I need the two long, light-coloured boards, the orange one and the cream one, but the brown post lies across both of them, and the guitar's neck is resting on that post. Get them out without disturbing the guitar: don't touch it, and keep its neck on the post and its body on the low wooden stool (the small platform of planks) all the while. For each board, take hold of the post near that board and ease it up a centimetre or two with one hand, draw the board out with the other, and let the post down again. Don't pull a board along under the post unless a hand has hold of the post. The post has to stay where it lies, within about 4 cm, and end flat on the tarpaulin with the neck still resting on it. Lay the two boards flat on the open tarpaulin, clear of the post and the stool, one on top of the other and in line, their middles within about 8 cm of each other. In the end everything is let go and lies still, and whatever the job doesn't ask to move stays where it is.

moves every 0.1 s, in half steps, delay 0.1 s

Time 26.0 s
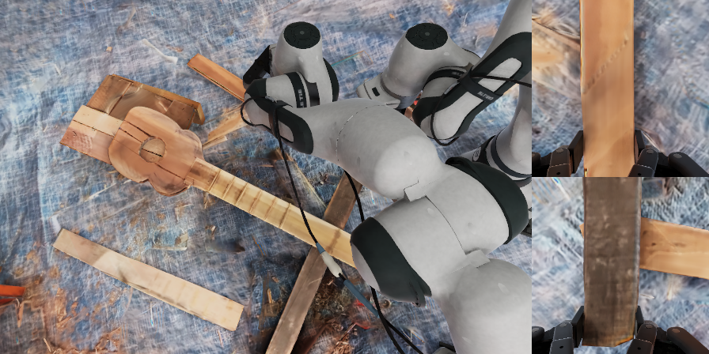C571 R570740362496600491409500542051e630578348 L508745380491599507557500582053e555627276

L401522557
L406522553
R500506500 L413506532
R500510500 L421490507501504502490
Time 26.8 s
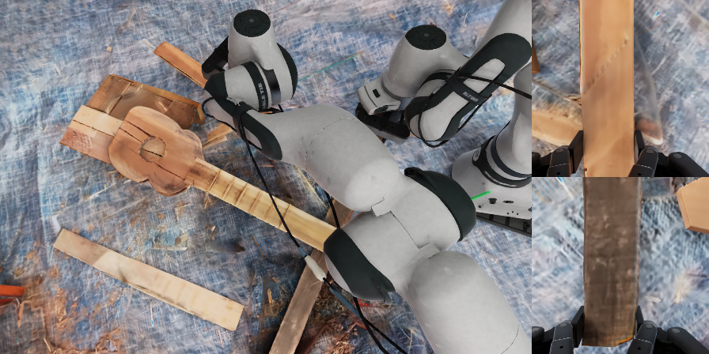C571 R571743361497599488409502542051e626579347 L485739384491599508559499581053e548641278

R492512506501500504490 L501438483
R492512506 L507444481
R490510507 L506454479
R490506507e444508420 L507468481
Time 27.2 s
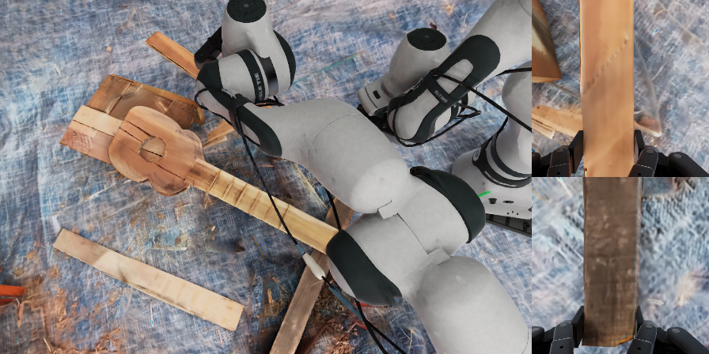C571 R571745361495599488409501542051e619579343 L483729383490599508560500580053e548635276

R492508506e443512418 L507476481
R496512505498500501490e444514420 L506482484
R494512506 L507484486
R494512509 L507484488
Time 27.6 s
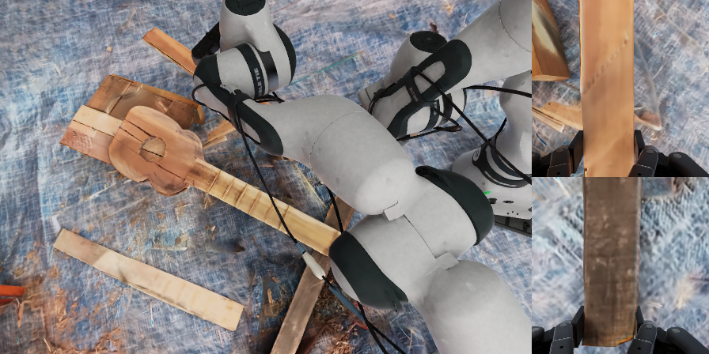C571 R570746360494599488409499541051e614580335 L483724381490599507560500580053e549632275

R497510509 L507486488
R501508509 L507488488
R501510509 L506494491
R503510508497502499490 L506500491
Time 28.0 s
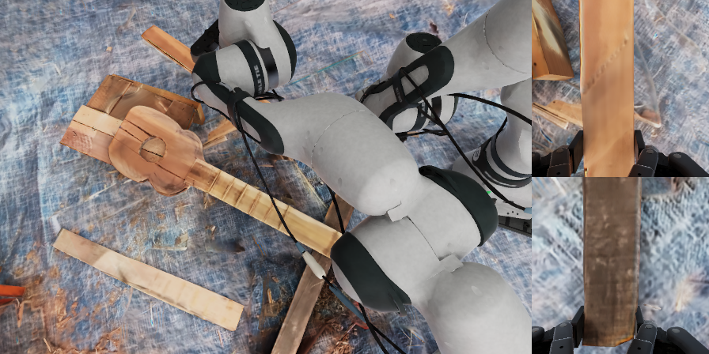C571 R569747361494599487409500540051e609582329 L483721381490599507560500580053e549630274

R503508508 L507502493
R503506508 L507504493
R502504506 L507504493
R502502506 L506504494
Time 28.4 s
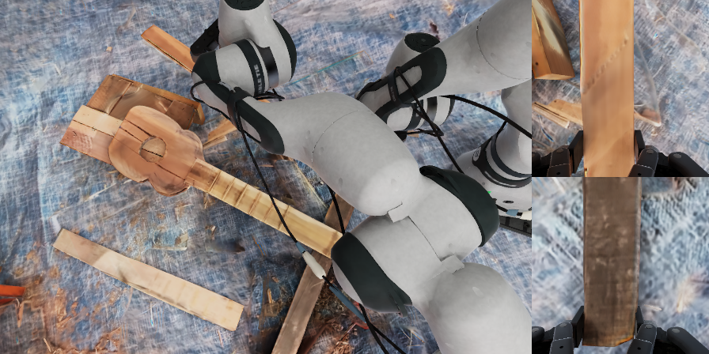C571 R569748361494599487408500540051e607583328 L483720381490599507560500580053e549630274

R502502506 L504504495
R502502506 L502502496
R502500506
R501500504
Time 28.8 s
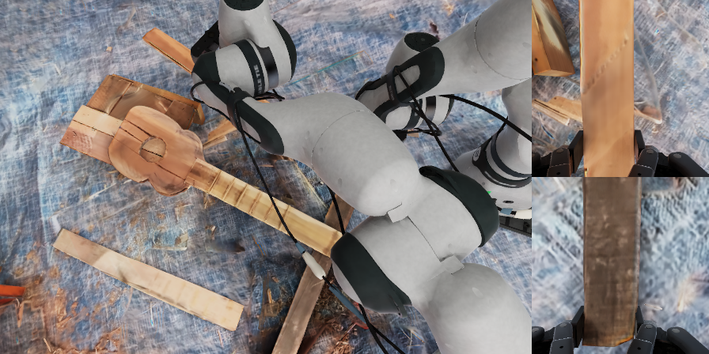C571 R570748361495599486408501540051e606583328 L484721380491599506560500580053e549629274

hold
hold
hold
R498498501501502502538 L499488498
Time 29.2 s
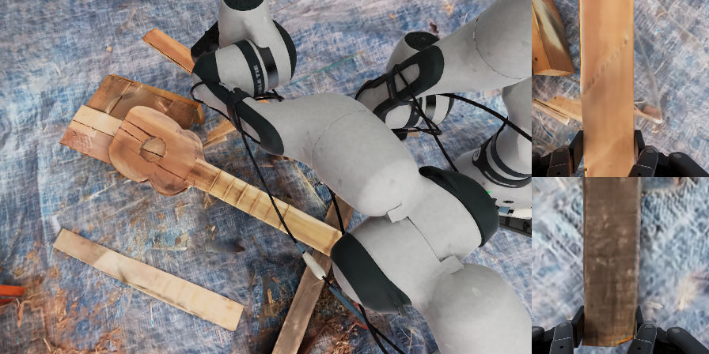C571 R570748362495599486408501540051e606583328 L484721380491599506560500580053e549629274

R498498501501502502538 L498476497
R498494501501502502538 L494442492501498502490
R500492500500502500530 L494414487501496502490
R502476503500500500520 L484382469500494500490
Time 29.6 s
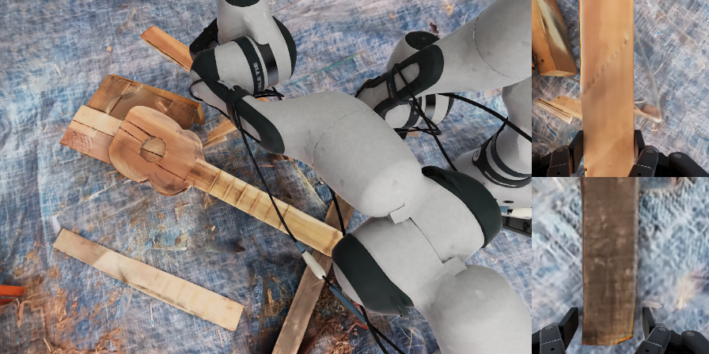C571 R570748362494599486409500541073e606583329 L483717379491599506559500580053e549627273

R503460505500500500511 L476362453500492500490
R505434497e705464664 L458376420500492500490
R508412483494502506500e750468641 L443398389500492500490
R503388486493504512500e783478604 L431442361500492500490
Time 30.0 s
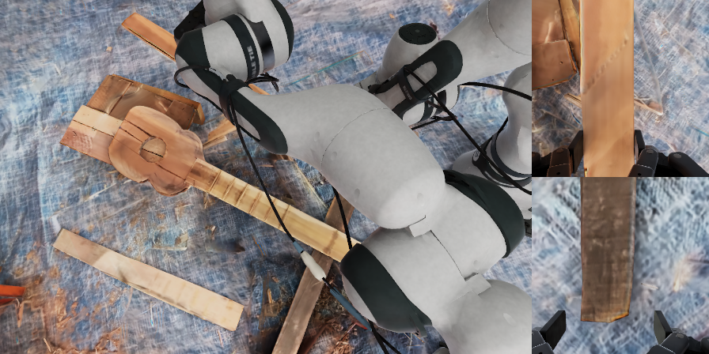C571 R572746366500599488408505540089e613581336 L479697373490599507556500583053e550618267

R493362497499504517500e808490559 L426476345499492498490
R494356506502504518500e799500520 L425498341500494500490
R500360514507506517500e774510486 L423508345501494502490
R506386516509506513500e721516471 L422508347502494503490
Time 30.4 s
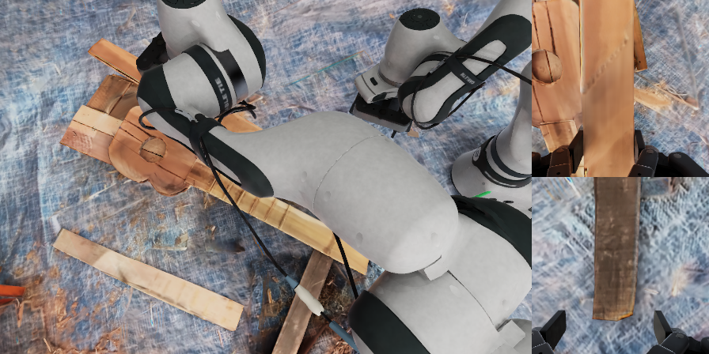C571 R571737365499599483408506539089e633579347 L467691350492600505553500585053e548607256

R511422502507504510500 L422504347502494503490
R512462482503502505500 L419500350503494505490
R512488475 L419496352503494505490
R512500475 L415496355503494505490
